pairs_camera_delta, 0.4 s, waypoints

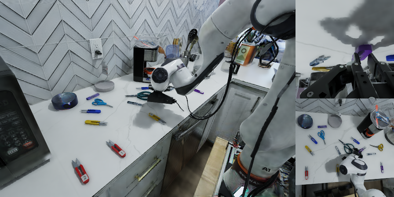R 76 -54 948, 7 14 99, -99 -12 9, 20. Camera 478, 5 -84 -53

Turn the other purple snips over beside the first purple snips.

position x=+12 y=-29 z=-18 rotation rx=-7.5 ry=+4.4 rz=+4.2 grip=-20
